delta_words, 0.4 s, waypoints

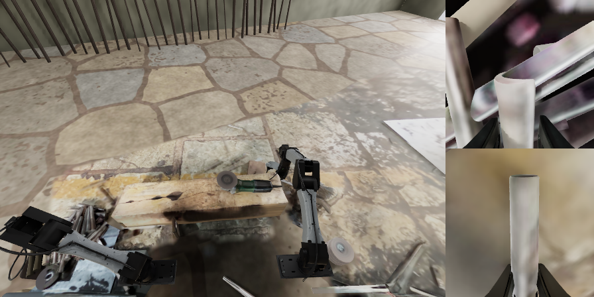R 385 999 609, 1 100 -7, 52 6 85, 17. L -733 938 224, -12 99 5, 17 -3 99, 29. Camera 1002, 2 76 65, 100 -2 0

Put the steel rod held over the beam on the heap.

R right 1 up 40 near 1 tipaway 1 cw 1 tipleft 3 close 17 L right 6 up 23 near 2 tipaway 0 close 1
